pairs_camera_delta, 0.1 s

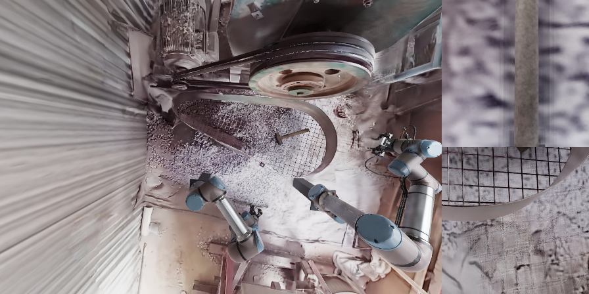R 940 -19 1047, 5 -9 100, 32 -94 -10, 54. L 310 594 1714, 8 -35 93, 10 -93 -35, 18. Camera 1723, -5 9 -99

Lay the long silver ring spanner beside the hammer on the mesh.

R: position x=+0 y=+0 z=+0 rotation rx=+0.0 ry=+0.0 rz=-0.1 grip=+1 | L: position x=-3 y=+9 z=-36 rotation rx=-0.1 ry=+0.0 rz=+0.0 grip=-18
